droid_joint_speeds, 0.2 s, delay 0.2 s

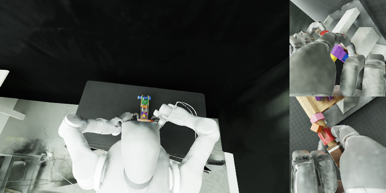R joints 99 -33 -38 86 79 -55 -39, 375 -66 91, 23 72 -66, 91 8 41, 22, tips -41 -81 195, -38 -111 195, -21 -77 97, -3 -80 91, 17 -87 79. L joints 78 -42 -35 97 -69 -44 -4, 373 54 93, 1 -70 -71, 100 5 -4, 16, tips -42 88 191, -40 111 192, -20 80 100, 0 82 92, 19 85 84. Camera 52 -12 1242, 43 2 -90, 10 -99 2

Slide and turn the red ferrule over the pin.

[0.41, 0.44, -0.74, -0.12, 0.69, 0.40, -0.06, 1.00, 0.000, 0.000, 0.000, 0.000, 0.000, 0.000, 0.000, 0.000, 0.000, 0.000, 0.000, 0.000, 0.000, 0.000, 0.000, 0.00, 0.00, 0.00, 0.00, 0.00, 0.00, 0.00, 1.00, 0.000, 0.000, 0.000, 0.000, 0.000, 0.000, 0.000, 0.000, 0.000, 0.000, 0.000, 0.000, 0.000, 0.000, 0.000]
